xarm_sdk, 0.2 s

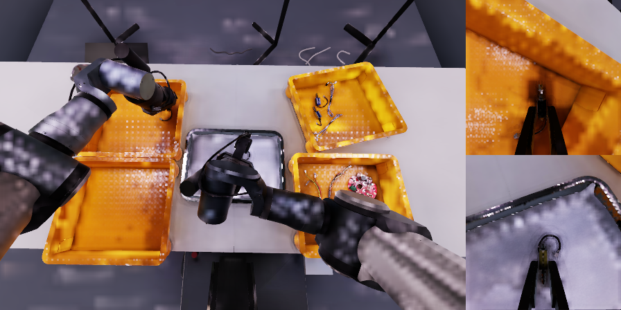R 296 -12 22, 47 -20 -86, -39 -92 0, 12. L 509 266 23, 30 -2 -95, 42 -89 15, 13. Camera 147 3 602, 29 1 -96, 2 -100 0
right.set_servo_cartesian([296.0, -12.4, 22.2, 179.8, -30.5, -22.6])
right.set_gripper_position(233)
left.set_servo_cartesian([509.1, 266.5, 22.7, 170.9, -15.3, 27.5])
left.set_gripper_position(249)

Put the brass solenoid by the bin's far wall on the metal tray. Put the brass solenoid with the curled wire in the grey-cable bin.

right.set_gripper_position(0)
left.set_servo_cartesian([508.3, 267.1, 22.0, 171.2, -15.3, 27.4])
left.set_gripper_position(0)
